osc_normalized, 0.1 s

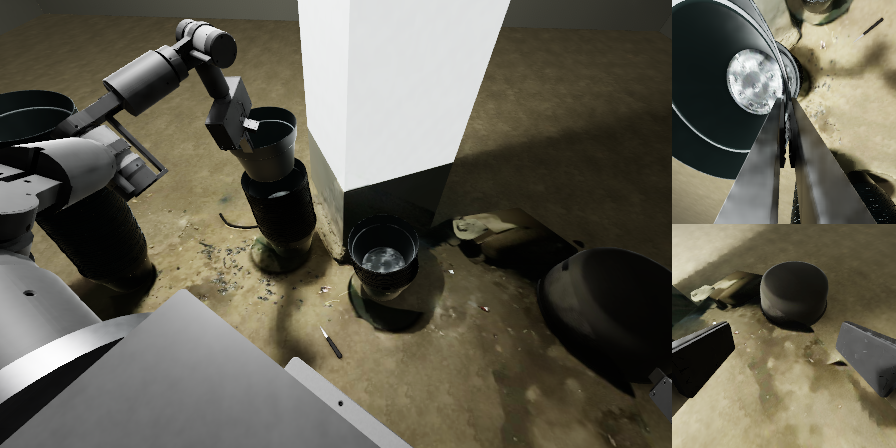R 630 -397 448, 76 0 -65, -3 -100 -4, 86. L 585 659 575, 22 2 -97, -85 -48 -21, 1. Base. Head 35 50. Camera 137 46 1100, 53 38 -76, 58 -81 0

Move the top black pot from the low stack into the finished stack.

[0.000, 0.000, 0.000, 0.000, 0.000, 0.000, -1.00, 0.007, -0.007, -0.049, 0.000, 0.001, 0.015, 1.00, 0.000, 0.000, 0.000, 0.000, 0.000]
